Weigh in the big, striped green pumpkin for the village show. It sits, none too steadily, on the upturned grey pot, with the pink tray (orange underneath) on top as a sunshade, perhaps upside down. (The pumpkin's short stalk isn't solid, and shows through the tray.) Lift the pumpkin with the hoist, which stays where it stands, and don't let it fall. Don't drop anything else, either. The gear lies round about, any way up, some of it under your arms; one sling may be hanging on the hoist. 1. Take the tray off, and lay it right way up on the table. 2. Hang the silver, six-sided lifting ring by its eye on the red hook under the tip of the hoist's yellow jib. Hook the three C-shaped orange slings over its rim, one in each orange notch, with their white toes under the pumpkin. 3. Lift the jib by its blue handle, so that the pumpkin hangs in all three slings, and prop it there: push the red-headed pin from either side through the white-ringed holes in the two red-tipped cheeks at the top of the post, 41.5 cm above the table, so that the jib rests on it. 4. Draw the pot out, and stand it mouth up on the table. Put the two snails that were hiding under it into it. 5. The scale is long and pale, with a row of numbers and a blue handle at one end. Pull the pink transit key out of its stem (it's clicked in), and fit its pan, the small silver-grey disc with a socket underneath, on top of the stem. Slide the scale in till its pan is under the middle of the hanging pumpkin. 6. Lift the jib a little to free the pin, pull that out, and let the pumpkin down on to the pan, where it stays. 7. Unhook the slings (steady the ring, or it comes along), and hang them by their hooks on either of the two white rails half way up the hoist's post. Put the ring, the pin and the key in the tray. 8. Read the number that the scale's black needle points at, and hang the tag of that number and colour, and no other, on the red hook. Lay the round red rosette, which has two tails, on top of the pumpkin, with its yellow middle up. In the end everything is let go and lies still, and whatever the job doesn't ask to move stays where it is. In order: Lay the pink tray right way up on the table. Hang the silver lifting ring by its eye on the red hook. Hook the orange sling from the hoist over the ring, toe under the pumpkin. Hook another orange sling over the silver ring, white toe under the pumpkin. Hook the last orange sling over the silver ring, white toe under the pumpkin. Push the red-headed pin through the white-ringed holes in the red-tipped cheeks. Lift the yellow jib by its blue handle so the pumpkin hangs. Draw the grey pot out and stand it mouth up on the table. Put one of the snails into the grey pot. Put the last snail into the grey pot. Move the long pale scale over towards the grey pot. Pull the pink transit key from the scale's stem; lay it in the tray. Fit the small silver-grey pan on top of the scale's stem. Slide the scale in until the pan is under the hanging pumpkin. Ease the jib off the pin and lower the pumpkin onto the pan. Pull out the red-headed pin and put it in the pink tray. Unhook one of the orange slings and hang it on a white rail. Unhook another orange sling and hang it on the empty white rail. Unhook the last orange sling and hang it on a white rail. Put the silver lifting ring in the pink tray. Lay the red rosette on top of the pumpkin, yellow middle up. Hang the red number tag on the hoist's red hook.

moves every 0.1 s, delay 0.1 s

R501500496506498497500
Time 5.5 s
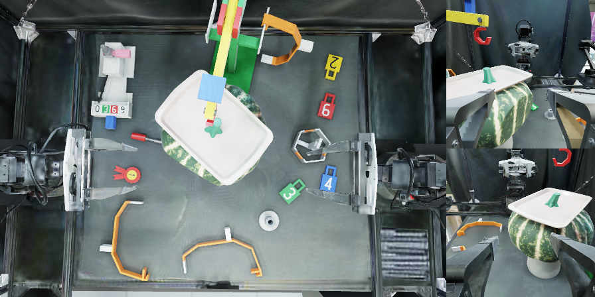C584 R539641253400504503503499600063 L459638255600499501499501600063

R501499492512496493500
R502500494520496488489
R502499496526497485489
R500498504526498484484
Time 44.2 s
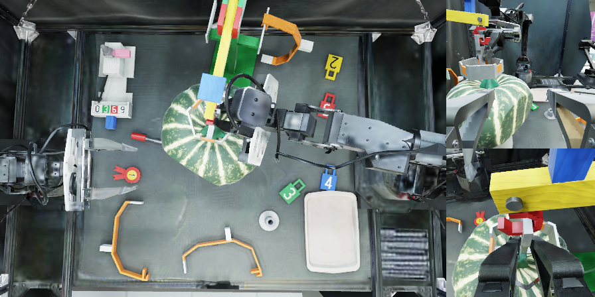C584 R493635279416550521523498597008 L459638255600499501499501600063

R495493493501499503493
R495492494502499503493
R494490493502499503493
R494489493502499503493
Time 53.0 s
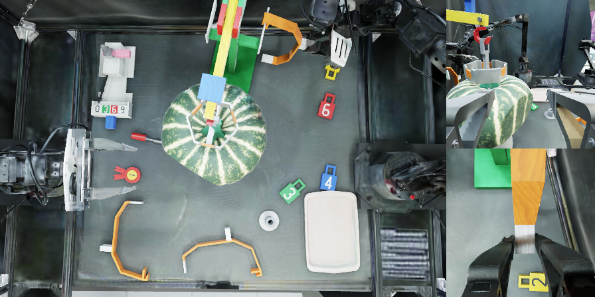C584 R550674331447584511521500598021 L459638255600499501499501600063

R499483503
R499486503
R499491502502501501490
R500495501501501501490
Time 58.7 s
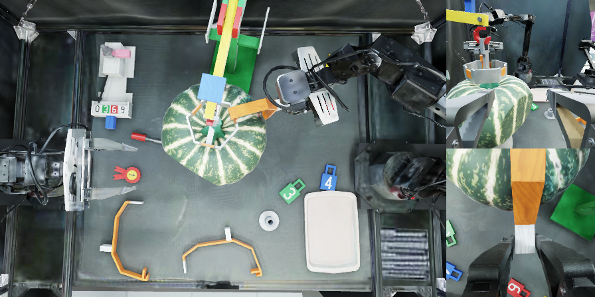C584 R531658290451586486470498595021 L459638255600499501499501600063

R500509499
R501508499
R501508500
R501508500
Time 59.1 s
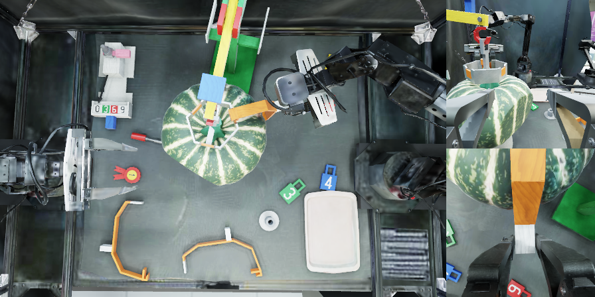C584 R531660290451586486470498595021 L459638255600499501499501600063

R500507500
R500505499
R500503499
R500502499
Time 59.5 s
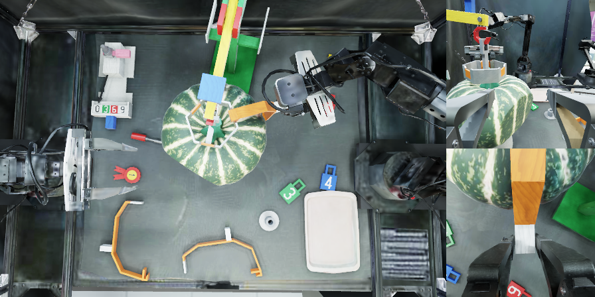C584 R531662290451586486470498595021 L459638255600499501499501600063

R501502499
hold
R501502499
R501502499
hold
R501501500500499499526 L508502486506507501500
R501501500500499499526 L516505472511513502500
R500502500500500499518 L525514456517522505493
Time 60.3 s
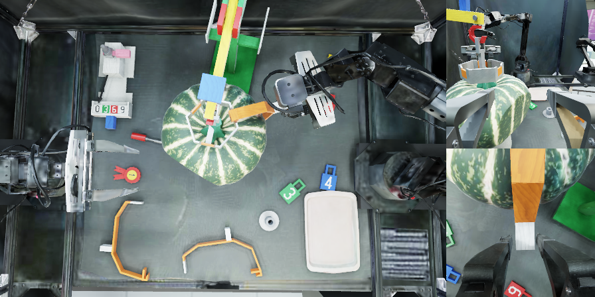C584 R531662289451586486470498595036 L460639253600500497503498600063

L529520445520528507493
R505486504500500501500 L531527438522533510492
R511471507501501502500 L530531436521535512495
R515463509 L528532438520537513492
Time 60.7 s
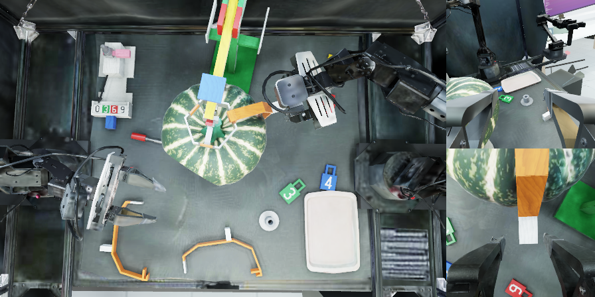C584 R532661289453587485469499595045 L470648234593515465537481591054

R516461509502501502500 L528533440519537513494
R510474507 L528534446519536514492
R504484504 L529535452520535514495
R501495502500500501500 L531536463523533515500
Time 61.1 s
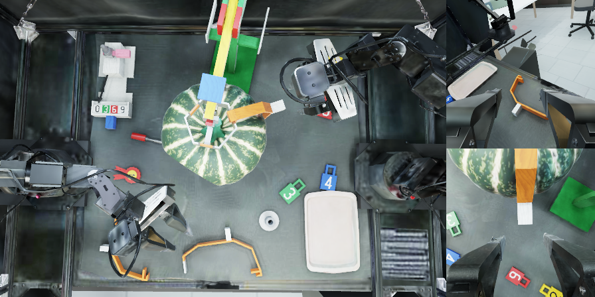C584 R537652291452586486469498595045 L478660215568539438573475564046

R500499500500500500500 L533537471525530515500
L537540487528524516500
L541541498530520516500
L541542514532511516500
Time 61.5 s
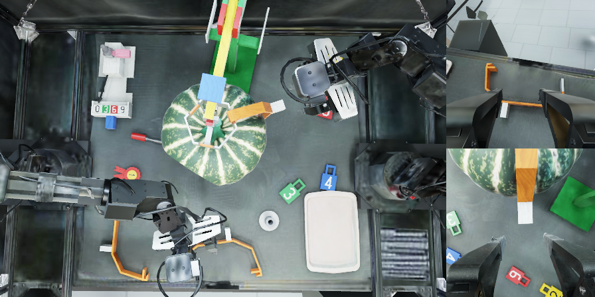C584 R537652291452587486469499595045 L491679205526573437596485522044

L540541524532504515500
L530534519523501508500
L519526509512500502500
L512508501504500498500
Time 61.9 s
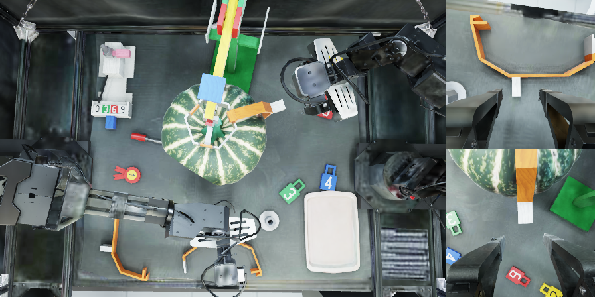C584 R537652291452587486469499595045 L501698211505593464599500512044

L509494498501499497500
L508486498499499496500
L506485497499499496500
L506485497499499496500
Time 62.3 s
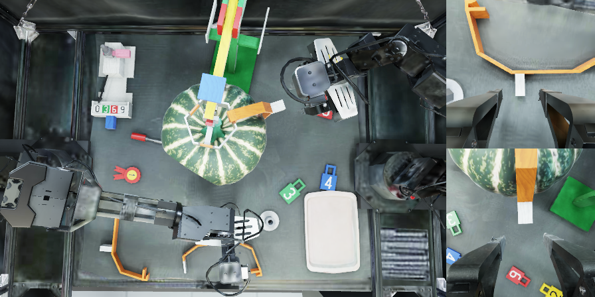C584 R537652291452587486469499595045 L502702212504594467599500512044

L505485496498499496500
L505485496498499496500
L505485496498500496500
L505486496498500496500
L505485496498499496500
L505485496498499496500
L505486497499499496500
L505485497499500496500
L503494496498500497500
L501503495498499498500
L502510494498498497500
L501515493498499497500
L502510493498500497500
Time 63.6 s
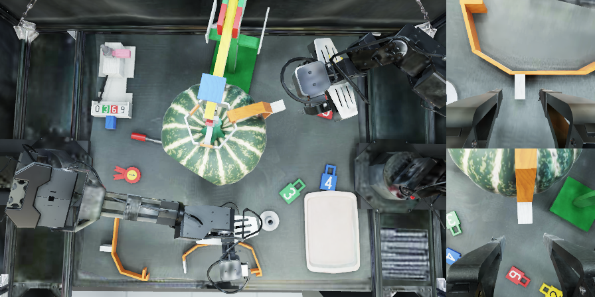C584 R537652291452587486469499595045 L502705212504594467599501514044

L503504494499500497500
L503497495499500497462
L502493496499500497462
L502490497499500497476
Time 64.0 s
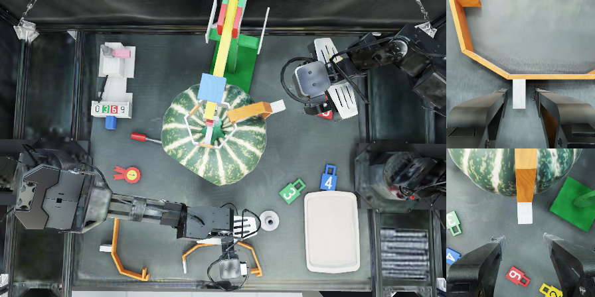C584 R537652291452587486469498595045 L502711211504594467599500513030

L503489497499500497494
L502490497499500497494
L503489497499500497494
L505472497498500496490
L507455496498500494490
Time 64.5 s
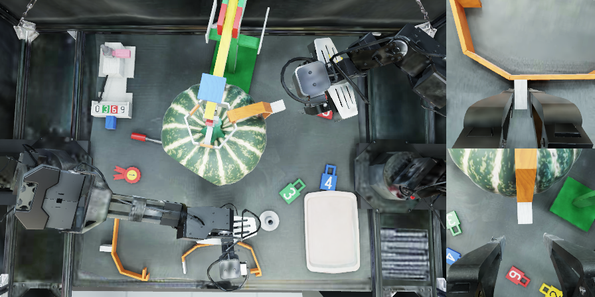C584 R537652291452587486469498595045 L502711211504594467599501513013

L507446497498499494490
L509439497498499493490
L507452497498499493490
L507464497498500493490
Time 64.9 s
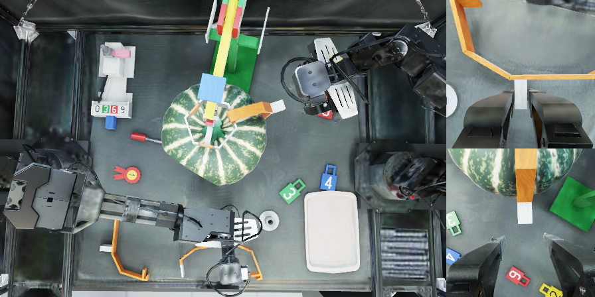C584 R537652291452587486469498595045 L502703211503594467599501513013

L507472497498499494490
L507474496498499494490
L507477497498499494490
L506480497498499495490
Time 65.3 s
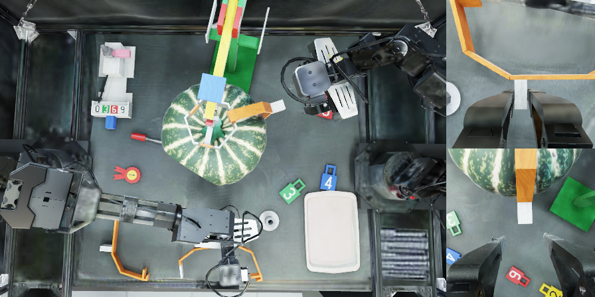C584 R537652291452587486469498595045 L502702211503594467599501513013

L506482498498499495490
L505484498499499496490
L505484498498499496490
L505483498498499496490
L505483498498499496490
L505483497498499496490
L505483497498499496490
L505483497498499496490
L505483497498499496490
L505483497498499495490
L505483497498499495490
L505483497498499496490
L504483497498499496490
L504483498498499496490
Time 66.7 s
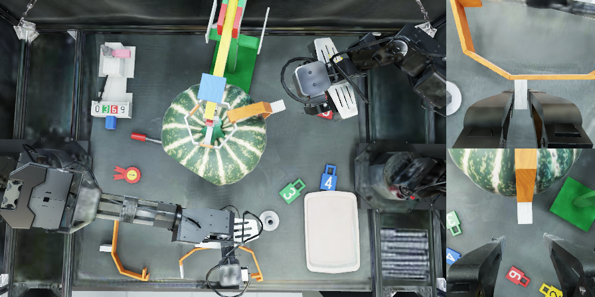C584 R537652291452587486469498595045 L502702211503594467599501513013

L504483497498500496490
L504484497498500496490
L504456504495504489490
L504429510493509482490
L503406519491511475490
L499401527491512473490
L492405529492512472490
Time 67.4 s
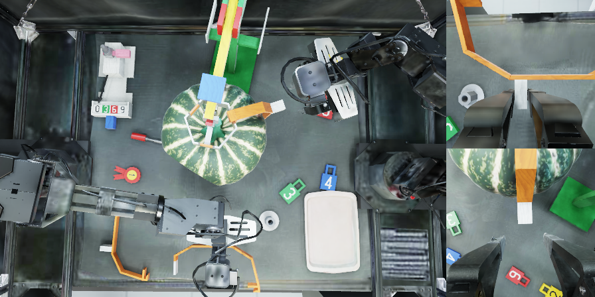C584 R537652291452587486469498595045 L502684214514590459599485500013

L487407529493512471490
L482411532496510470490
L478414534497509470490
L474418536499508469490
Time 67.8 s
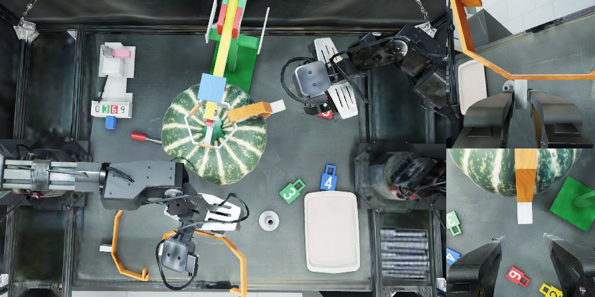C584 R537652291452587486469498595045 L498657224533580450588454484013

L471421538500506469490
L468426542503503468490
L465430542505502467490
L463436545507498468490
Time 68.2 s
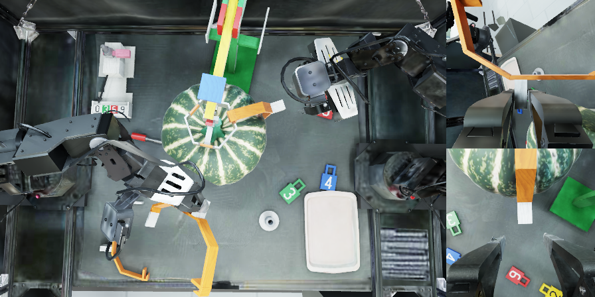C584 R537652291452587486469498595045 L491636236551568447567430475013

L462439549508495468490
L462444553510490468490
L461449556511487468490
L462456560513483469490
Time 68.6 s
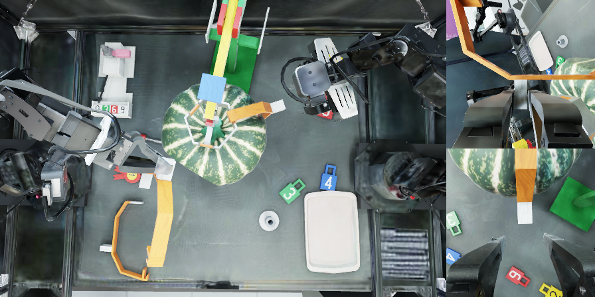C584 R537652291452587486469498595045 L477614257578547458533413464013

L463461563513479469490
L465470568511475470490
L465477572509473471490
L467492573503472473490
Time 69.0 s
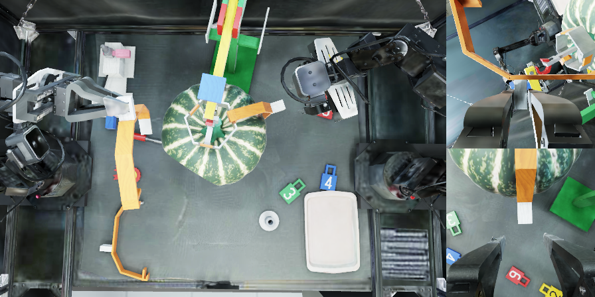C584 R537652291452587486469498595045 L466603277595523481512413453013

L468504575498472474490
L473525570490474478490
L476539565485476480490
L482556552479479485490
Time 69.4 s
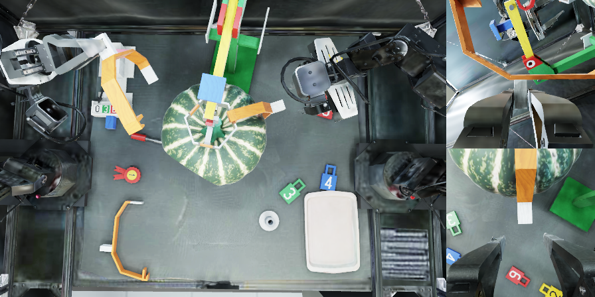C584 R537652291452587486469498595045 L455607304598493516501412453013

L486566541476482489490
L491573527475485493490
L494577516475487496490
L500571502477490499490
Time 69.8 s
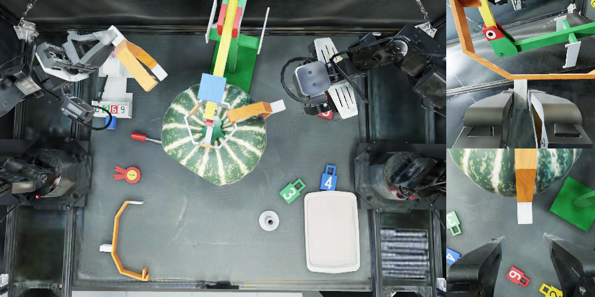C584 R537652291452587486469498595045 L451631317592490538499403477013

L503565493479492501490
L512542484486495500490
L519521480492497499490
L522507479495499498490
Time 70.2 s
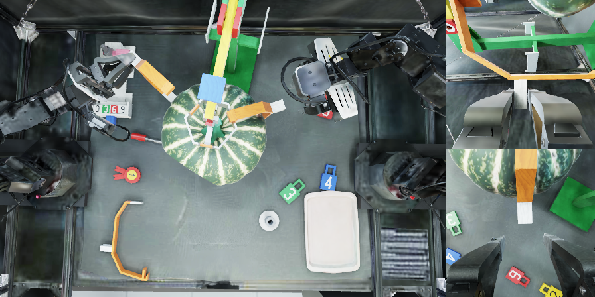C584 R537652291452587486469498595045 L454650314589499546502400495013

L522502481496498498490
L512505490496498500490
L503510496496498502490
L497507503497498501490
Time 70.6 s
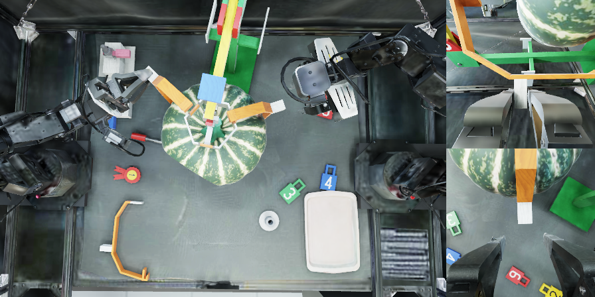C584 R537652291452587486469498595045 L462652307589501546502400498013

L498503502
L497502501
L497501501
L497500502
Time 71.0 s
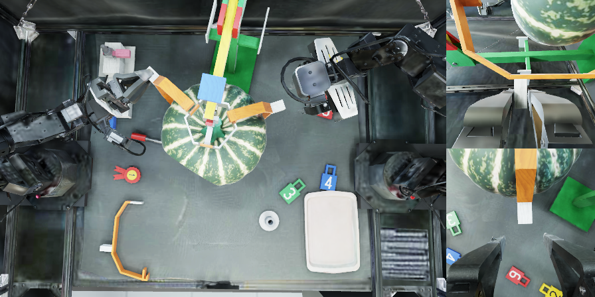C584 R537652291452587486469498595045 L462653308589503546504400498013

L497500501
L497499501
L497499501
L497500501
L497500501
L497499501
L497500501
L497500501
L498496499499497500490
L499492498499495500490
L503493495499496499490
L505494494498498498490
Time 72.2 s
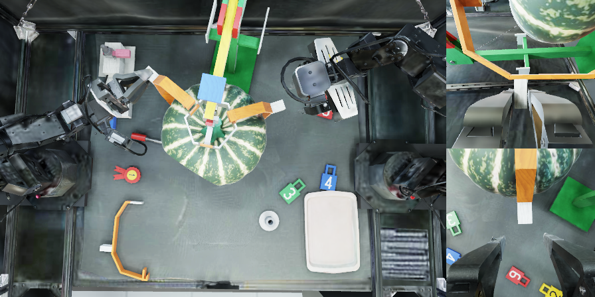C584 R537652291452587486469498595045 L462653307587504550506400499013

L505495495498499498490
L506495495
L504494497
L502494500
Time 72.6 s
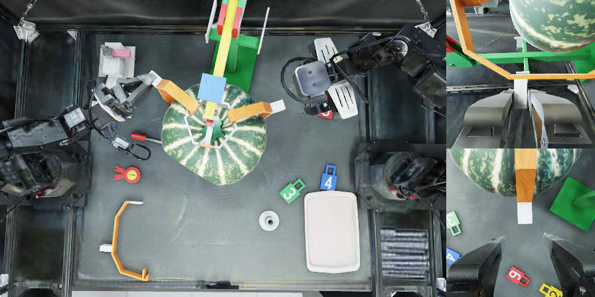C584 R537652291452587486469498595045 L463653305586505550506400500013

L499500502
L497504502
L496505502499499499490
L495508503
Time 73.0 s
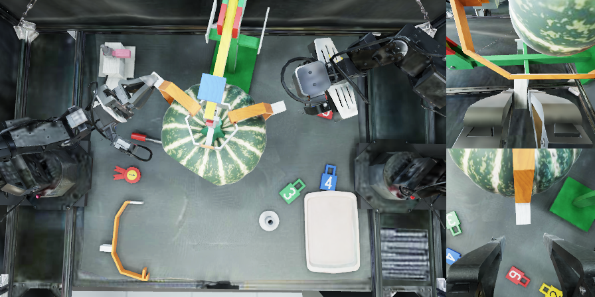C584 R537652291452587486469498595045 L464654305587504550505400499013

L495508503
L495506502
L495506503
L495508503
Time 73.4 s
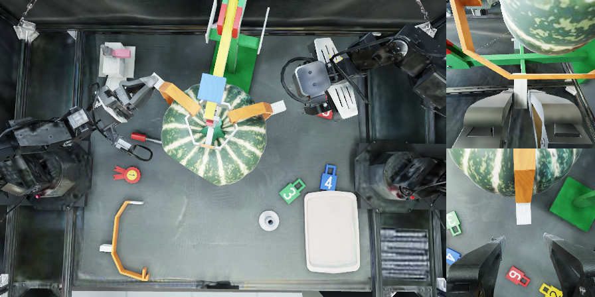C584 R537652291452587486469498595045 L464656305587505550506400499013

L495507502
L497503501
L497501501
L498502500
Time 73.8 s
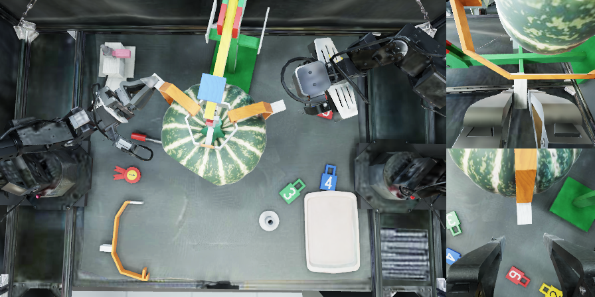C584 R537652291452587486469498595045 L464657305587504550505400499013

L498502500
L498501500
L497501500
L497501500
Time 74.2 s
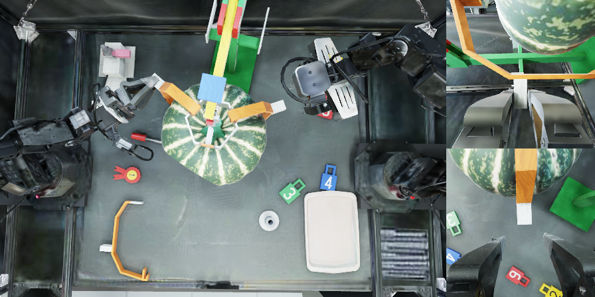C584 R537652291452587486469498595045 L464657305586504550505400500013

L497501500
L497501500
L497501500
L497501500
L497501500
L497501500
L497501500
L497501500
L498500500
L497501500
L497501500500499500526
L498501500500500500526
L498500500500500500519
L498500500
L498500501
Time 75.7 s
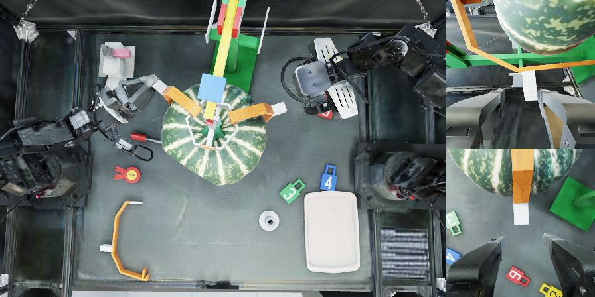C584 R537652291452587486469498595045 L464657305587504550505400500037

L497500501
L498500501
L487500495
L477499489
L470494478498500497500
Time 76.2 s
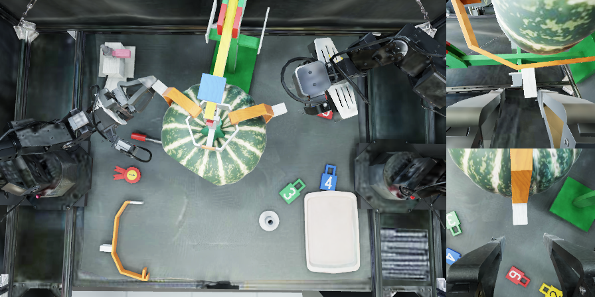C584 R537652291452587486469498595045 L463658305587505550506400500037

L469489470497501495500
L481481452489508488500
L493476437482514483500
L502486430472519483500
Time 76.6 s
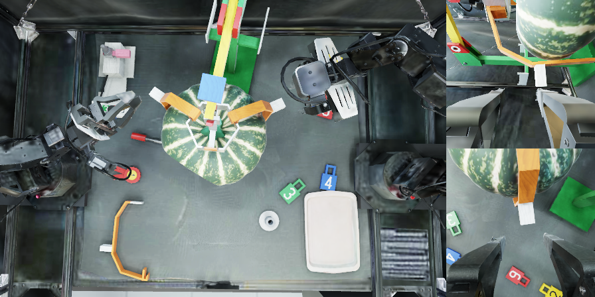C584 R537652291452587486469498595045 L453652292589499546496400506037

L505498428465522487500
L507511431461520495500
L508519433460519500500
L506529431459517508500
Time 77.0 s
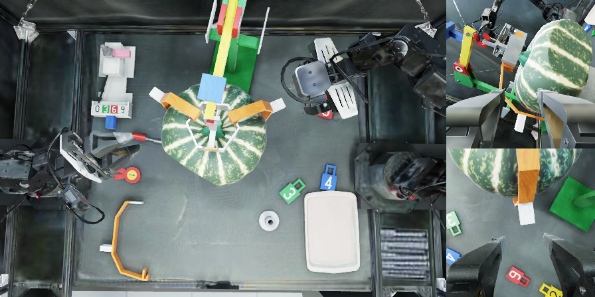C584 R537652291452587486469498595045 L455651266597501522490412546037

L503534433460514513500
L496541432462510519500
L489544432465507523500
L479545433470503527505
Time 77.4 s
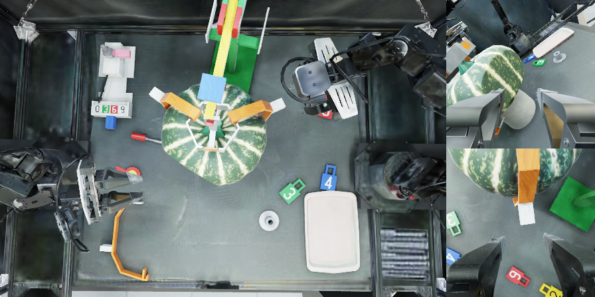C584 R537652291452587486469498595045 L455665242597524501513444582037

L471545435474500528505
L460543439479495529500
L452541443482492529500
L443535448486490527500
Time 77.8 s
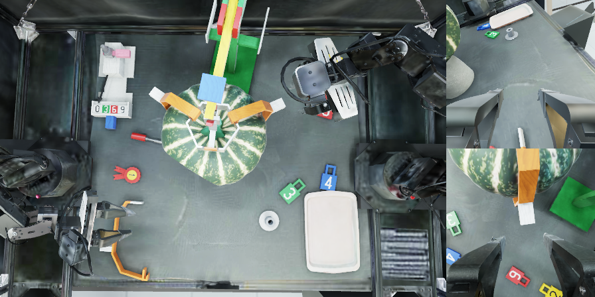C584 R537652291452587486469498595045 L443681221583555492524478595042

L438530452488489526500
L436524459492489523500
L438520464494489520500
L460522478497492513500
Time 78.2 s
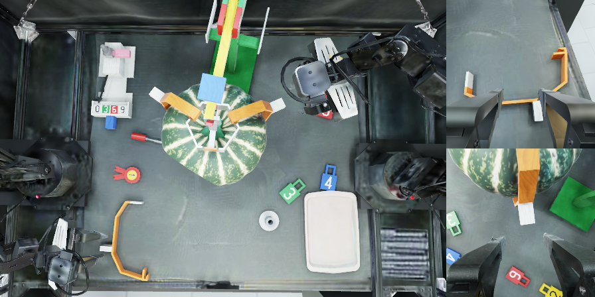C584 R537652291452587486469498595045 L421692205564576494514497599042

L482526489499495507500
L497517496499497503500
L500507497
L502501499
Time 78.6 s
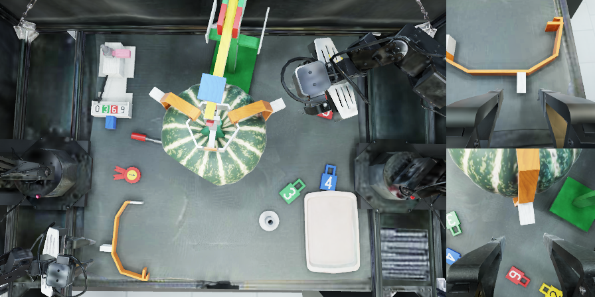C584 R537652291452587486469498595045 L413699201557582496508499600042

L503500501
L503500500
L503500501
L503500501
L503499500
L503499500
L503500501
L503500501
L503499501
L503499501
L508509501
L513518501
L514525501
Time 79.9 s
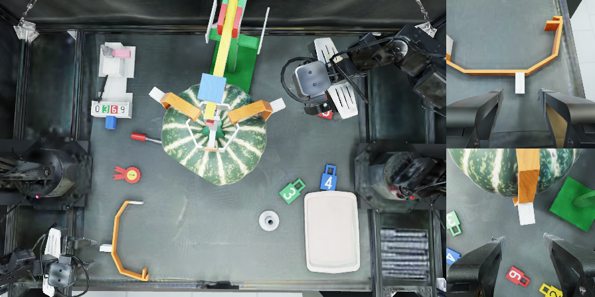C584 R537652291452587486469498595045 L414701201557582496507500600042

L513528501501500499500
L510523502
L508517503
L505508502500501499464
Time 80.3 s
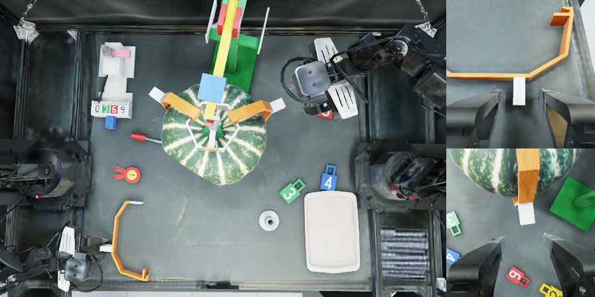C584 R537652291452587486469498595045 L418710200557582497507499600042

L503504503500501499464
L502502504501500500478
L501502505501500501494
L501502505501500501494
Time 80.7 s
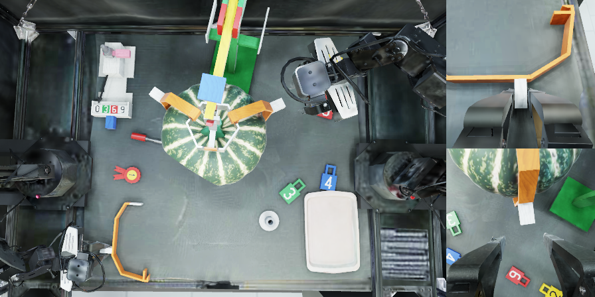C584 R537652291452587486469498595045 L419711200558581495508500600013

L501502505501500500494
L501489502
L500476500499500500490
L501467498
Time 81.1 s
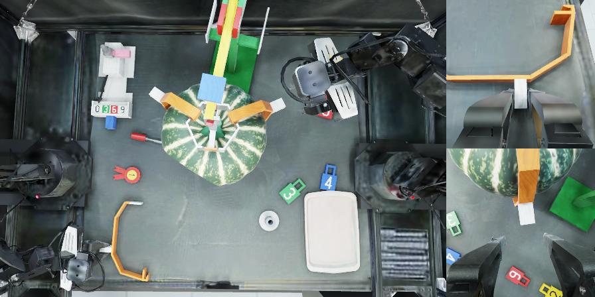C584 R537652291452587486469498595045 L419709201558582497508498600013

L501464496
L500477499499499500490
L499490502
L499496500
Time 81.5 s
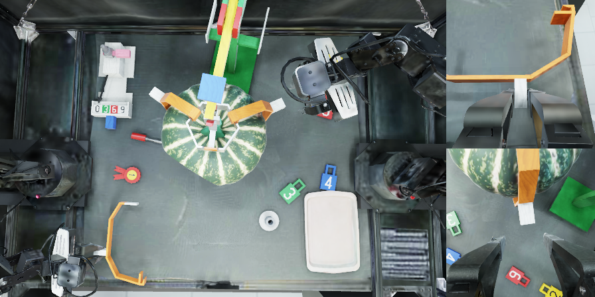C584 R537652291452587486469498595045 L418701201558582497507499600013

L500497499
L501497498
L501496497
L501497498
L501497498
L501497498
L500497498
L501497498
L501497498
L501497498
L500497498
L501497498
L510485498493497494490
L520473497487492489490
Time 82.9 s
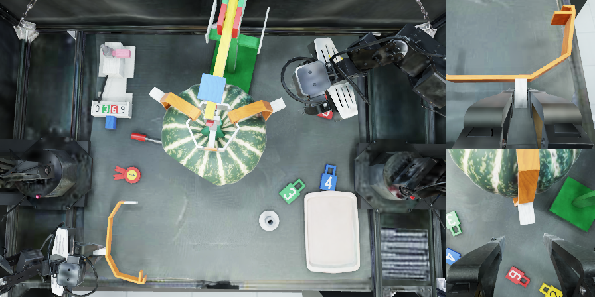C584 R537652291452587486469498595046 L418701201557582498506498600013

L532463502481485483490
L539459507478480480490
L547457514476476477490
L550457518476475476490
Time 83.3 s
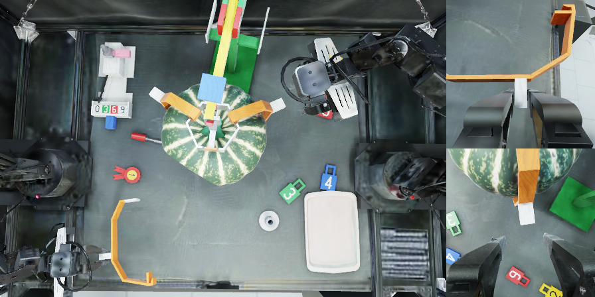C584 R537652291452587486469498595046 L429689201574567493486525596013

L553458518476474476490
L555459517476474475490
L557462513476475475490
L558463508475477475490
